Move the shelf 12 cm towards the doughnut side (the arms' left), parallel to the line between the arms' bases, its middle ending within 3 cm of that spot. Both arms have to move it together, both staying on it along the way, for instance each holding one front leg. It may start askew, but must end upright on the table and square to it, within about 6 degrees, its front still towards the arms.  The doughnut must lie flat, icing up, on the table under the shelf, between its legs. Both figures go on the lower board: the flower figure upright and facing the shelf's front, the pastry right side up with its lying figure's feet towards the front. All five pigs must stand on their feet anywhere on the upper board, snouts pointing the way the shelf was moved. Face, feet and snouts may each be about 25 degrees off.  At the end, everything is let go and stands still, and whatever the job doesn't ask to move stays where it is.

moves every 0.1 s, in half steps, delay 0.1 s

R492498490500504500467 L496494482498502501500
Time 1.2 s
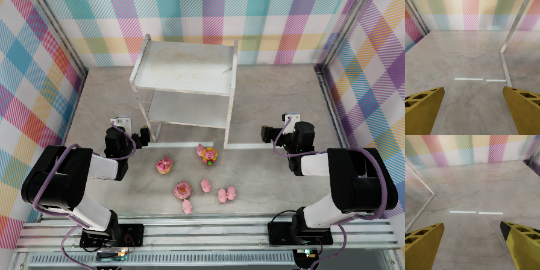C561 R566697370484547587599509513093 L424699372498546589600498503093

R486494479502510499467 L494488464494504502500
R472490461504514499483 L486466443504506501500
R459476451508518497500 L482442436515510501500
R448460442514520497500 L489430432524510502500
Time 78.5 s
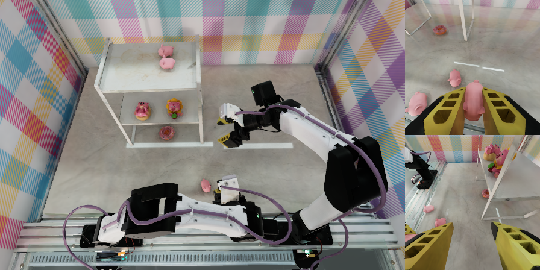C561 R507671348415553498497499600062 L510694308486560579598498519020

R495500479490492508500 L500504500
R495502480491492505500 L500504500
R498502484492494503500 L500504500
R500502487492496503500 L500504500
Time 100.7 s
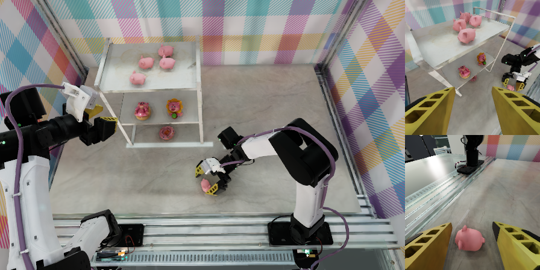C561 R493706314423540450446503584067 L432630342554551566578497438058

R499524498503502497494
R500516500506502498488
R502516499504502499488
R502516499504502499488
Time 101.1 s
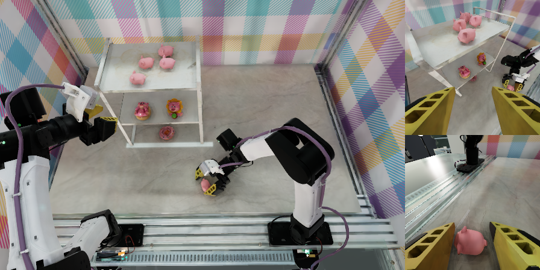C561 R492707313423540450447503585054 L432630342554551566578497438058

R504516499504502499488
R503514501503502497488
R503512501503502497488
R503510501503502497488
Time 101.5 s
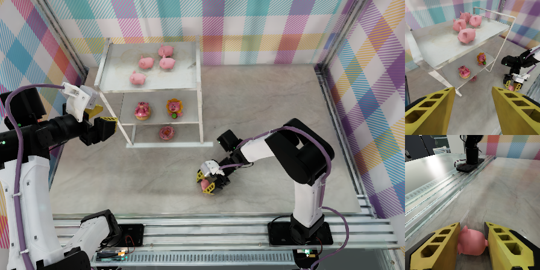C561 R492708313423540451447503585037 L432630342554551566578497438058

R503510501503500497489
R503508501503500497490
R501508504503500497494
R501508504503500497494
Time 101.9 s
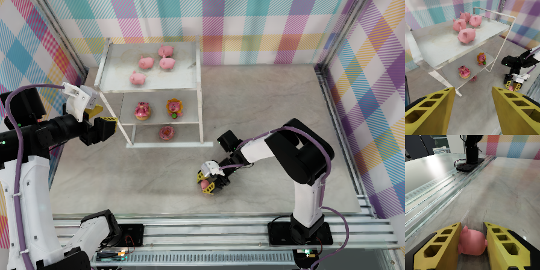C561 R492708313423540451447502585035 L432630342554551566578497438058

R507498495497500492494
R511488490492500490504
R516456490492500490500
R522424490492498490500
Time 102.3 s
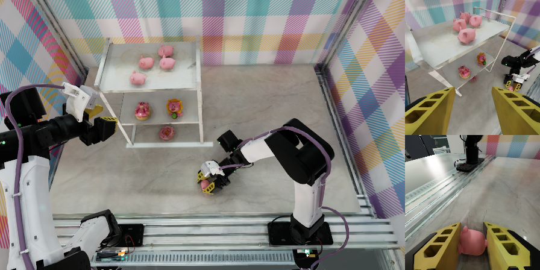C561 R492708313423541451447504585035 L432630342554551566578497438058

R518402504499500498500
R505388521508500510500
R499408522509500514500
R500432513506500511500
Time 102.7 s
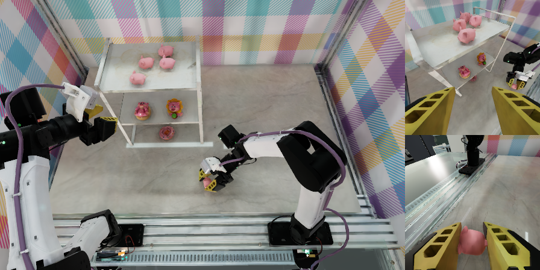C561 R494699314425545451448505585035 L432630342554552566578497438058

R501452504501498510500
R499454504501498510500
R498452505502500512500
R494452508503500514500
